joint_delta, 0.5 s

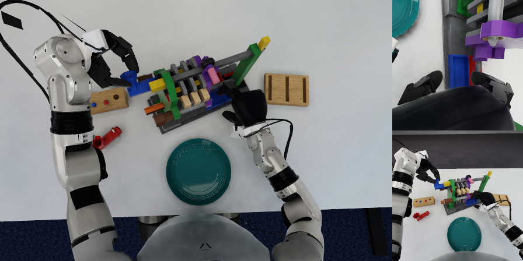R joints -17 -31 34 4 -33 12 -14, 359 -71 53, 34 54 -77, 78 29 55, 47, tips -14 53 126, -16 109 124, -48 41 56. L joints -66 33 -12 43 29 24 -70, 371 143 210, -43 -59 -68, 90 -25 -35, 31, tips 9 57 124, 10 96 131, 47 35 55. Camera 155 15 692, 20 -1 -98, -3 -100 1

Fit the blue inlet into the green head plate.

R500500500500500500500504t500500500i500500500 L484494496531504502498483t500500500i500500500
